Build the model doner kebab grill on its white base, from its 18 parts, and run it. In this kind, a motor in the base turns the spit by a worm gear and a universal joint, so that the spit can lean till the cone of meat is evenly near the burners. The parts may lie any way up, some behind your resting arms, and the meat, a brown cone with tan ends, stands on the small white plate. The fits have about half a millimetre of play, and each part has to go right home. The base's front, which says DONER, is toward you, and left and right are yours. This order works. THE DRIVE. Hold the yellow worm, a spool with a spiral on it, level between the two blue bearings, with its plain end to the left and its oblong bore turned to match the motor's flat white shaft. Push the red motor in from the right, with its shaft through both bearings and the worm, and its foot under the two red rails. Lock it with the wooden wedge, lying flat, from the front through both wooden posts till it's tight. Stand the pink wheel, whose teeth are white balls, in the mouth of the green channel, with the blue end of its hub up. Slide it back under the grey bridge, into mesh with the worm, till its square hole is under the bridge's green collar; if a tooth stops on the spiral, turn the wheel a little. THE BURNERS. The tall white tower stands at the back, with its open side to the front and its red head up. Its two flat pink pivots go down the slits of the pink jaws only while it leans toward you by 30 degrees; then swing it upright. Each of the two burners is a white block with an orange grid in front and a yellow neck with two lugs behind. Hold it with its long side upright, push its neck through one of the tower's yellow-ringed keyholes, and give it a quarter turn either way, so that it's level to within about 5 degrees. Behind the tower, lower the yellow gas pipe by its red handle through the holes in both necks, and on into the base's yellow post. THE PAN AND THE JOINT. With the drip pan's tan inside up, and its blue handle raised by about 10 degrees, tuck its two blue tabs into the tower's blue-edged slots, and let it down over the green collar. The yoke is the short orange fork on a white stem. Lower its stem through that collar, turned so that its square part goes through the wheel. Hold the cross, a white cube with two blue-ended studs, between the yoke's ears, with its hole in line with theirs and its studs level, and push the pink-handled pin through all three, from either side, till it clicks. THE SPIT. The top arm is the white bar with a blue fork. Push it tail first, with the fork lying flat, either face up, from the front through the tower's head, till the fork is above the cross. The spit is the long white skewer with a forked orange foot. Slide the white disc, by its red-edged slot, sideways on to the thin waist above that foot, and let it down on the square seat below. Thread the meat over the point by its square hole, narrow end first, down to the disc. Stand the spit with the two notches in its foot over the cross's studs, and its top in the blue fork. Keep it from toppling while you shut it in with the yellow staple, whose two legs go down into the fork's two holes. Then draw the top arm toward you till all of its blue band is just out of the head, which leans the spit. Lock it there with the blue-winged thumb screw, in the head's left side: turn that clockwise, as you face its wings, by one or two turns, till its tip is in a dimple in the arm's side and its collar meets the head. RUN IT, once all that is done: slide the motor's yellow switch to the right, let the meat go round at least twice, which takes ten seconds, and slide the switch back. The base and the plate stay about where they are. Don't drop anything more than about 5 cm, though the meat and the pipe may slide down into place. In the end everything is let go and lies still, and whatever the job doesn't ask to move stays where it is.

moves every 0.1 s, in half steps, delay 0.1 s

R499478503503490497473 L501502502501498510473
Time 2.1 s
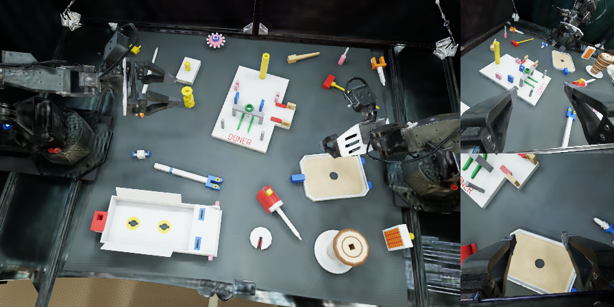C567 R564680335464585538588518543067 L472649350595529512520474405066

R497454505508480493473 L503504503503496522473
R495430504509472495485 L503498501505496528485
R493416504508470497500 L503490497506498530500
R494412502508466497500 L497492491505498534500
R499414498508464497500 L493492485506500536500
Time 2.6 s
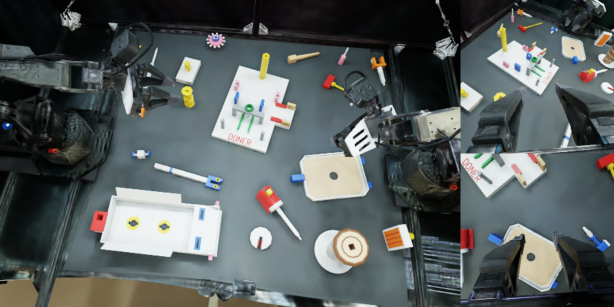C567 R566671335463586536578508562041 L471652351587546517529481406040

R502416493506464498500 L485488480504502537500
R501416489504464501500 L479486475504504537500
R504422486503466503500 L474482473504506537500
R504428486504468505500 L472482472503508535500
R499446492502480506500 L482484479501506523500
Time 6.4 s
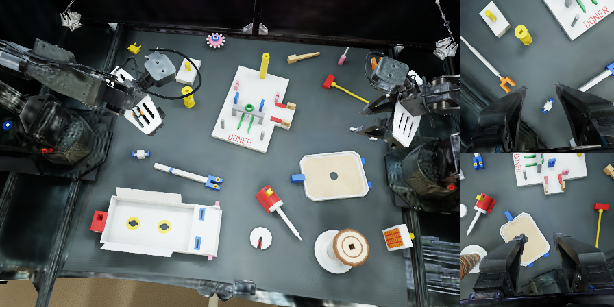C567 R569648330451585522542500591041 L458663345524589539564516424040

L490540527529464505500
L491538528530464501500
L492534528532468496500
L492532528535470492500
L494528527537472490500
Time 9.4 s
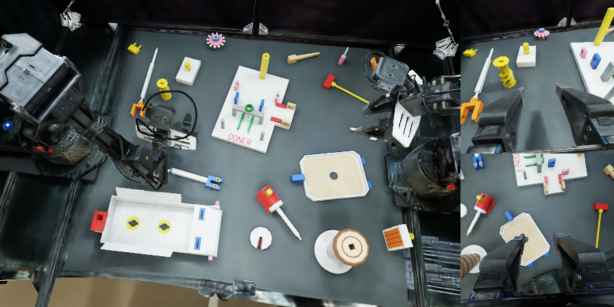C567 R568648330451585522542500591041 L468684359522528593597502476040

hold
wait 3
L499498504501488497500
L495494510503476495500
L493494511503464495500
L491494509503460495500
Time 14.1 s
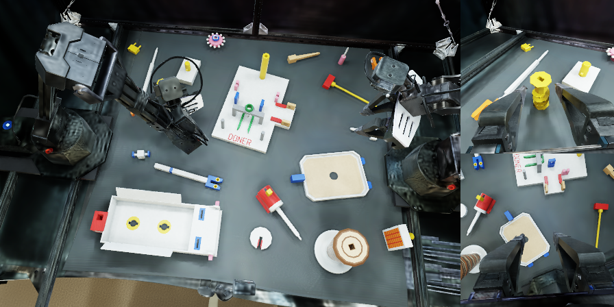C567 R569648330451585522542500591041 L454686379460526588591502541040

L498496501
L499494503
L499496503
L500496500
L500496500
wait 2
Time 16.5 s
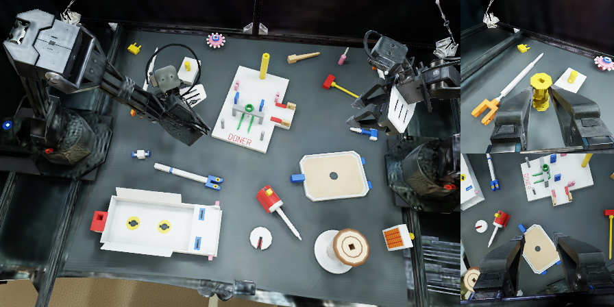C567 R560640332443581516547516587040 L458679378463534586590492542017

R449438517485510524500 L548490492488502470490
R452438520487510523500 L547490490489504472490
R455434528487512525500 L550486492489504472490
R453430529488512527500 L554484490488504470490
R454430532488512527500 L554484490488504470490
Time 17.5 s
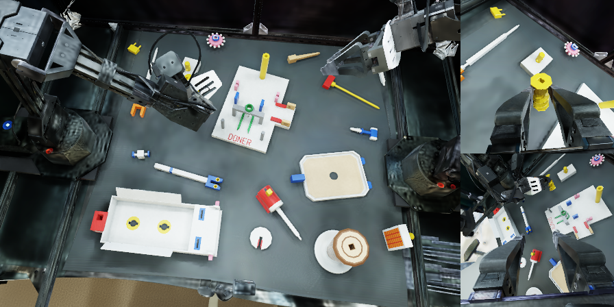C567 R542615343422560515550547573040 L475674374484559579584466542017

R472432543494510525500 L555468488490506470490
R459462535496508518500 L563460485489506468490
R443486532498506513500 L570450483487508462490
R455494517499502509500 L577442483486508458490
R475490500500500506500 L575434483485508456490
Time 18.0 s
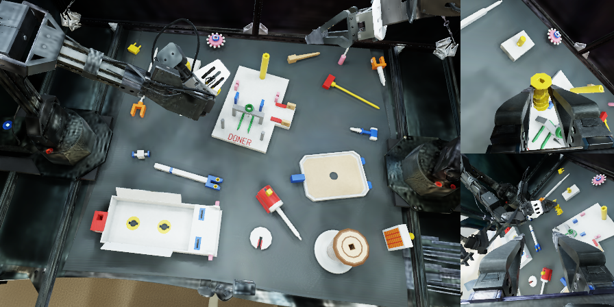C567 R534609352416551519549556567040 L486667371501567574576451543017

R490484495 L555450488489506468490
R494486494 L553446489489506468490
R496486493 L558438485489506466490
R496486493 L551444487492506471490
R497490497 L550438485492506469490
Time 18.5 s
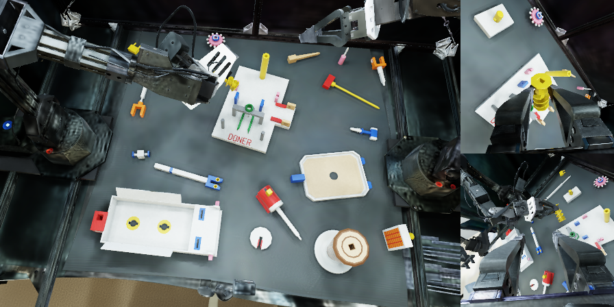C567 R532608353415550519548556567040 L496657369520571568564439546017

R497492499 L554428484491508467490
R499496498 L548434486492506469490
L546428487492506469490
L548420486492508465490
L544424485494508468490
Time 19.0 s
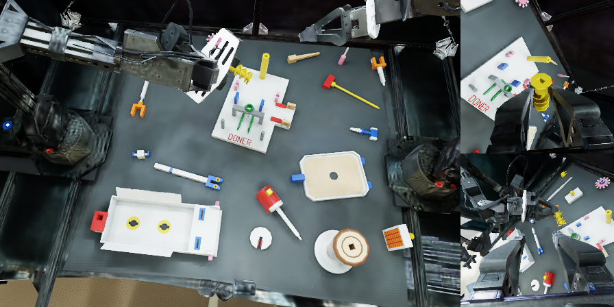C567 R532607352415549519548557567040 L503646366535570562553430548017

L542422486494508468490
L541414484491508467490
L537418485492508469490
L534420487494508470490
L530424488495508472490
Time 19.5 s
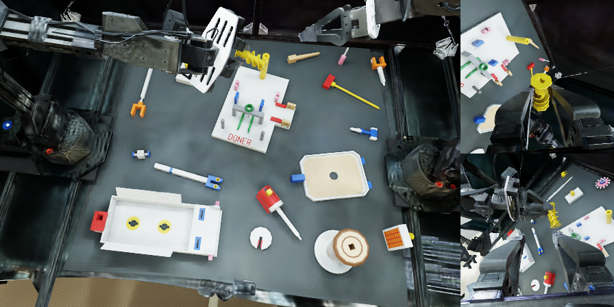C567 R532607352415549519548557567040 L509632363552564557540424550017

L527426487496508474490
L523438492497506478490
L521446493498504482490
L519452494499504484490
L516452492499504484490
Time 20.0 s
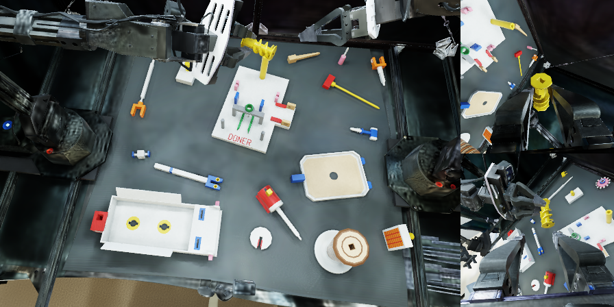C567 R532607352415549519548557567040 L511622362561559553532421552017

L515458493497504486490
L515462495498504488490
L515466495501504489490
L515464495501504489490
L517464494501504489490
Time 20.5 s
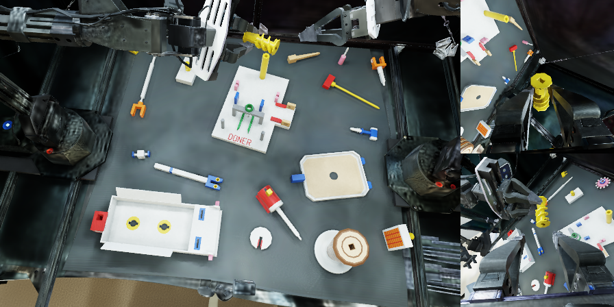C567 R532607352415549519547557567040 L512618361565556551528420553017

L515464495501504489490
L513470496501504491490
L511474496499504492490
L513476496500502494490
L512476498502502493490
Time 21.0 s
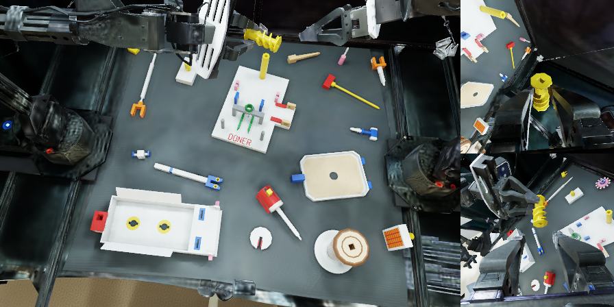C567 R532607352415549519547557567040 L513616360566555551526420553017

L512478498502502493490
L511482496503502495490
L511486494
L508492497
L506500498
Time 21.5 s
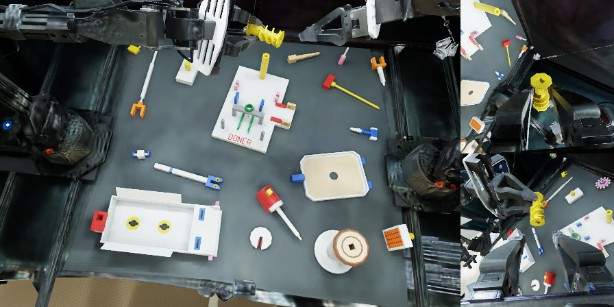C567 R532607352415549519547557567040 L513613361568553551524419553017

L503502497
hold
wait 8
R488506502
R477510506
R466516507
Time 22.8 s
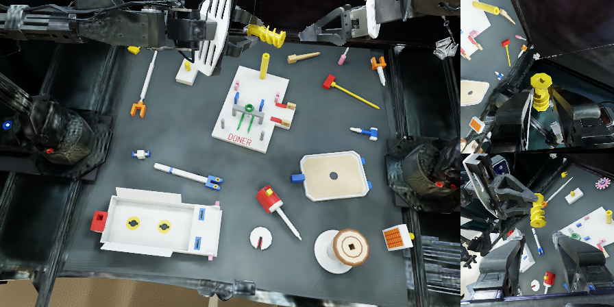C567 R531607352415549519547557568040 L514613360568553551524418552017

R465520508
R475516506
R477512508
R479512505
R479512505
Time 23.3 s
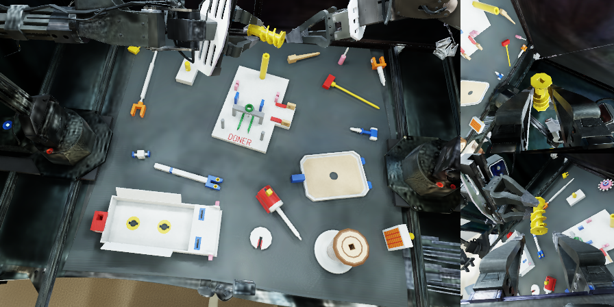C567 R526610354415549519547556568040 L514613360568553551524418552017

R482512502
R485510505
R486508503
R484510503
R484512503
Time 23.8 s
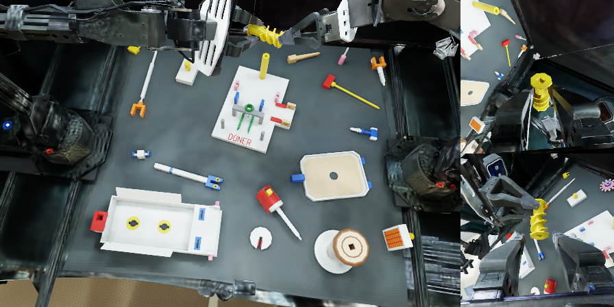C567 R523611354415549519547556568040 L514613360568553551524418552017

R488506502
R492504501
R494502500
R494504502
R496502501
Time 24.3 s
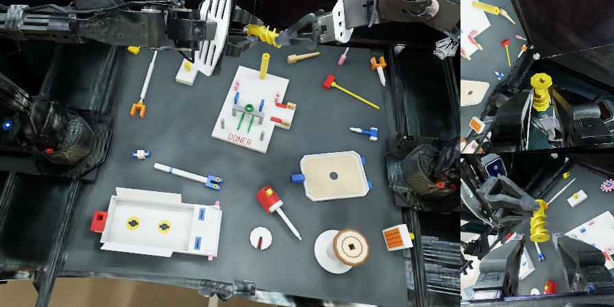C567 R522612355415549519547556568040 L514613360568553551524418552017

R497504499
hold
hold
hold
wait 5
R500500500499500498460
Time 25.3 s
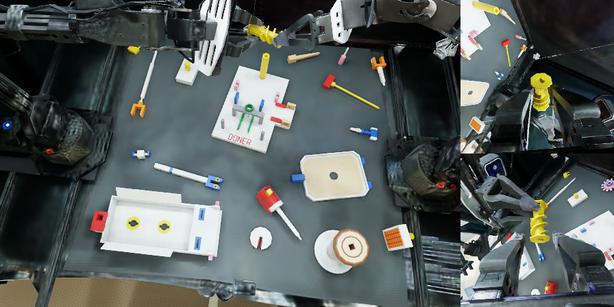C567 R521612355415549519547557567040 L514613360568553551524418552017

R500500500499500498460
R499498498500500500472
R499500498500500500473
R499498498500500500473
hold
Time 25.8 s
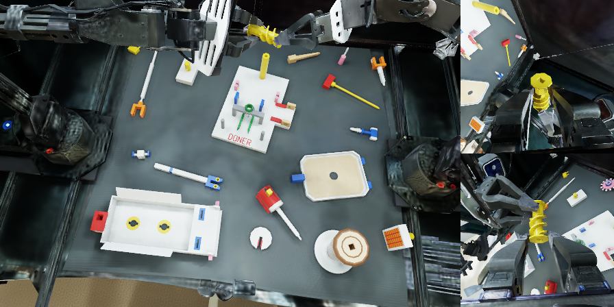C567 R521612355415549519548556567028 L514613360568553551524418552017

hold
hold
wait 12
L500498500500502500514
L501498502500500500513
L502500499500500500511
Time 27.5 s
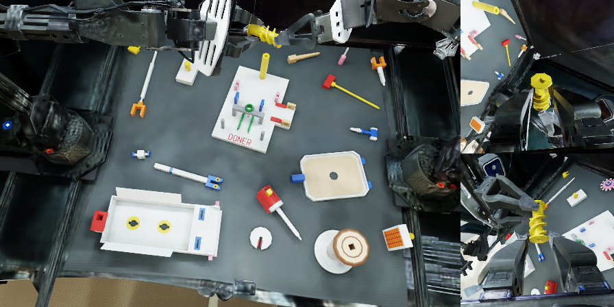C567 R521612354415549519548556567028 L514613360568553551525418552023

R503504508
R503504509
R504506507 L499496503
R504506505 L499496503
R504506505
R502504506 L500496500
R502504506
R503504501
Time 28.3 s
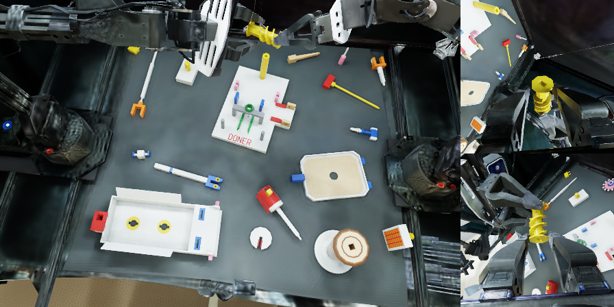C567 R521612354415549519547557567028 L514614360568553551525418552029

R503504501 L500496500
R503504501
R501504502
hold
R499502498
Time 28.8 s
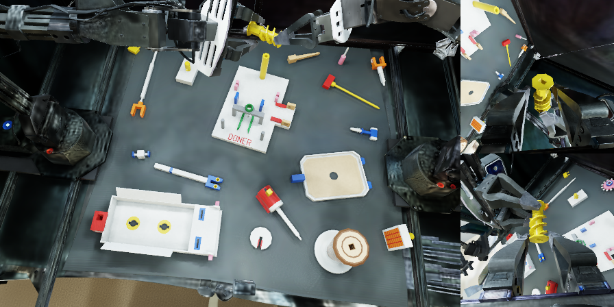C567 R521612354415549519548556567028 L514614360568553551525418552029

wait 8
L486498490501500502500
L474496479
L478496478
L475498477
L472496480502502506500
L471486476501502504500
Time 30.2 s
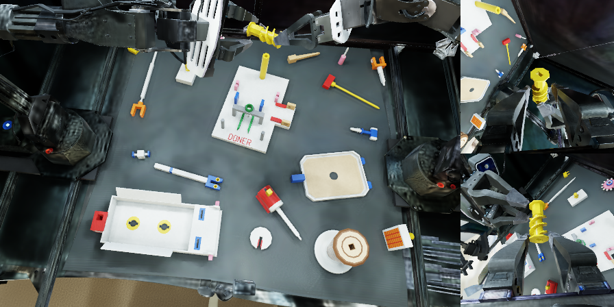C567 R521612354415549519548556567028 L510610358568553551524418553029

L471476476501502502500
L484484482
L492492490
L498500494
L501502496
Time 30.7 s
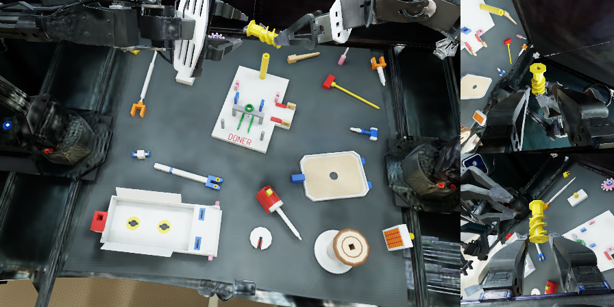C567 R521612354415549519548556567028 L506607355568553551524419553029

L502502493
L500502494
L501502496
hold
hold
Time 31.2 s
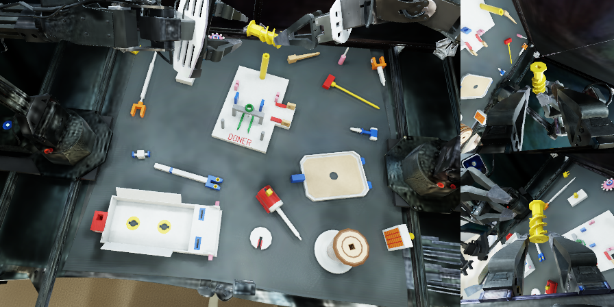C567 R521612354415549519548556567028 L506607355568553551525418552029

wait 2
R520506523508504493490 L501518496491498503500
R540508544515506487490 L502534493482498508500
R541504547515508487490 L503536495482498508500
R547510541517504482490 L503544497477496512500
R546516531521500476490 L503554497469494515500
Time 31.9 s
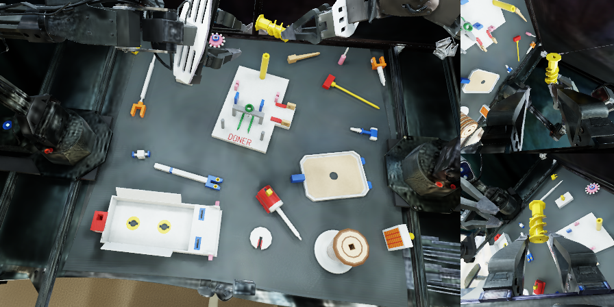C567 R526615361420555525554548569028 L506612352566560545528425559029

R537526509522492472490 L504560492463494516500
R524534490521484470490 L504558488461494515500
R510536467519478468490 L506554481458494514500
R501540451517474469490 L506550479458494514500
R497544446516472467490 L506546475456494515500
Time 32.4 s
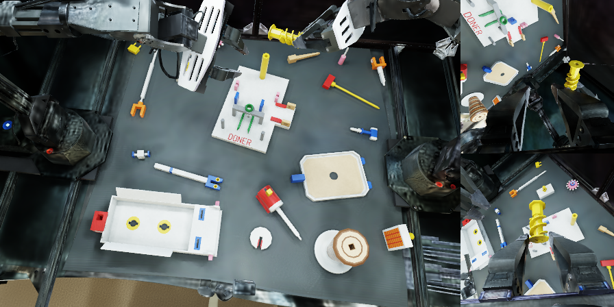C567 R533622361431567527555524580028 L507623348557577528534447578029

R496544449516472467490 L506542475456494513500
R497542453517472469490 L508534472455494511500
R499538452518472471490 L511528471454494509500
R499532454520470472490 L513524470454494509500
R501528453520470472490 L515520470454494507500
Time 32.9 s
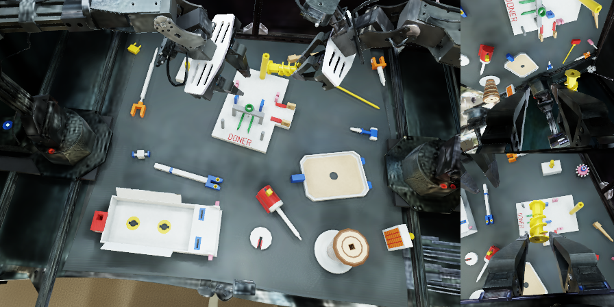C567 R533632351444579523539501592028 L508632341550587502535477591029

R500524449521470474490 L515508470455494504500
R499520446521470474490 L517504469454494503500
R494512437520468478490 L522496472454494501500
R492506431521466482490 L525494473454494501500
R492500431519468487490 L523490480458494499500
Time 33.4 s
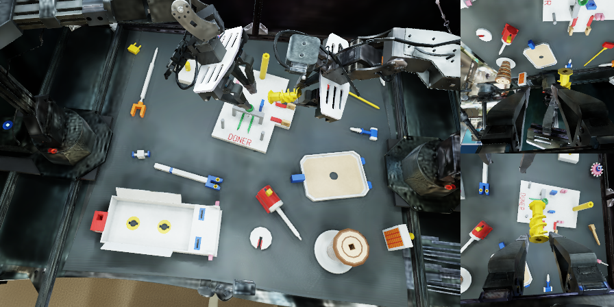C567 R534638339455586524515481597028 L512634334547585476534508594029

R494498437516472490490 L520488483464494499500
R494496449513478494490 L517486488470494499500
R496496468507488496490 L511490494479496501500
R494494477506490498490 L513500496485496501500
R496494480506492498490 L515506495489496499500
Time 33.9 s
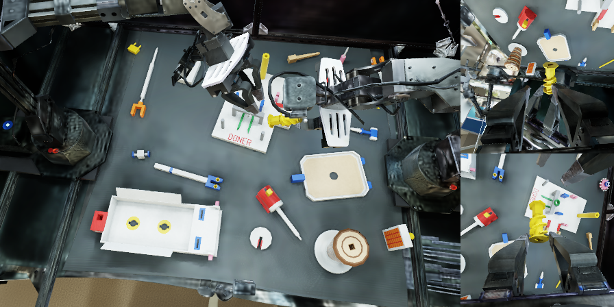C567 R533639328457587524496472596028 L515633330548578460533526591029

R495494479506492498490 L515508493491496499500
R495494479504492499490 L513508494494496500500
R496496482504494499490 L509512491494496502500
R497494484503494501490 L509510489494496502500
R495494485503494501490 L507512489494498502500
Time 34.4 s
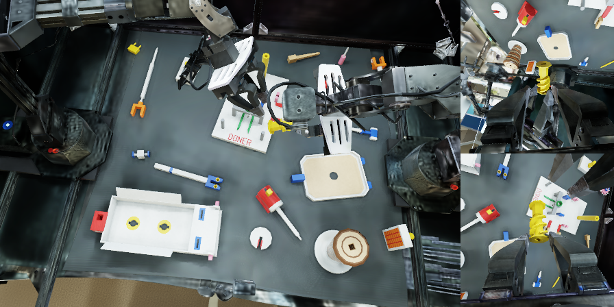C567 R533639325458588524490469595028 L517634330549577459532528591029

R495494485503494501490 L506512487492498503500
R497494486 L505510490492498503500
R496492489 L501510491492498503500
R497492491 L500506494494498502500
R498494494 L498508494494498502500
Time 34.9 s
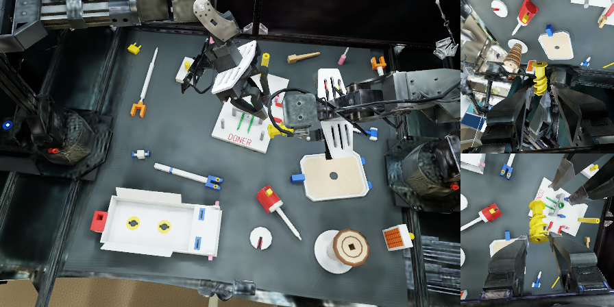C567 R533639323458587524488468594028 L519635329550576458532529590029

R496492495 L498508494495498504500
R496494495 L498508494495498504500
R498496494 L496504495
L497504497
hold
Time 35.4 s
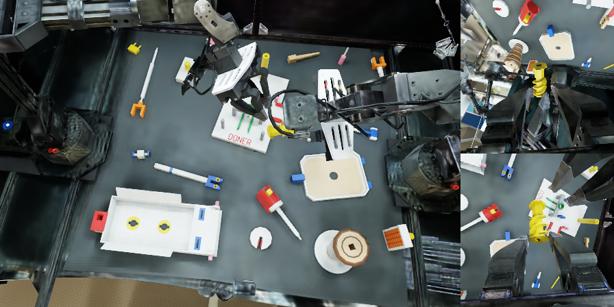C567 R533638323457587524487468594028 L519636328549576457532530590029

hold
hold
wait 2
L508514493
L516524486
L521530482
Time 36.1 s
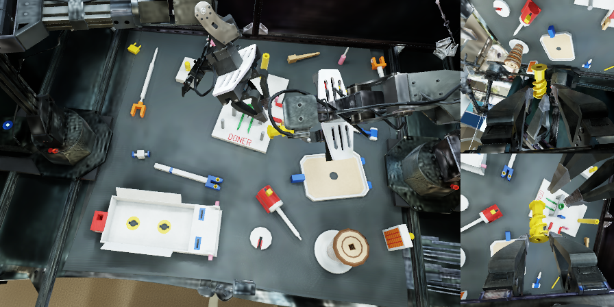C567 R533638323457587524487468594028 L519637327549576457531531590029

L515520487
L512514492
L510514492
L510516492
L510514492
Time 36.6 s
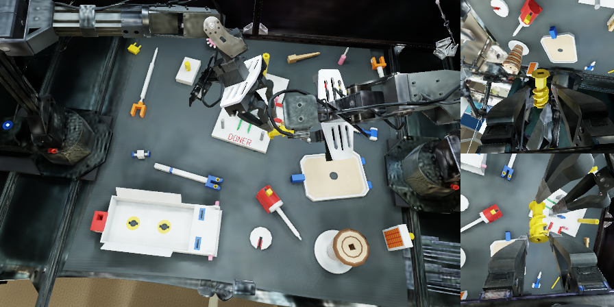C567 R533638323457587524487468594028 L522641325549576457531531590029

L510512492
L506508494
L507508496
L508508493
L506508498
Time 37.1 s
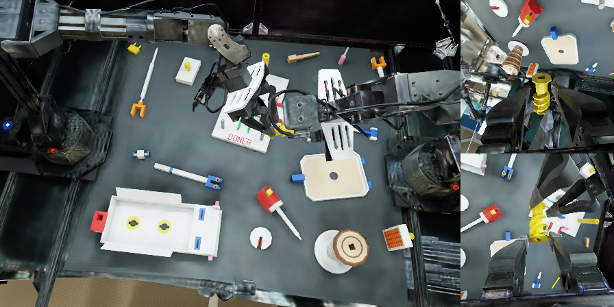C567 R533638323457587524487468594028 L524644323549576457531531590029

L504502499
hold
hold
L502498499502500499470
L502498499502500499470
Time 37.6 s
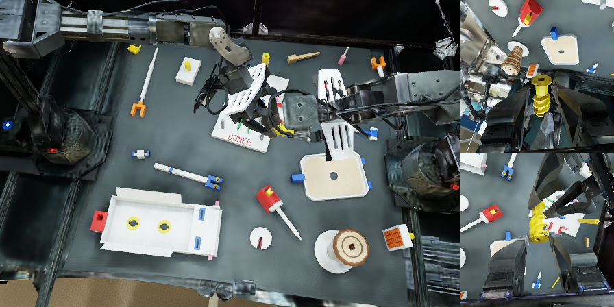C567 R533638323457587524487468594028 L524645323549576457531532590023

L502498499500500500483
L501500502500500500483
L503498501500500500483
hold
hold
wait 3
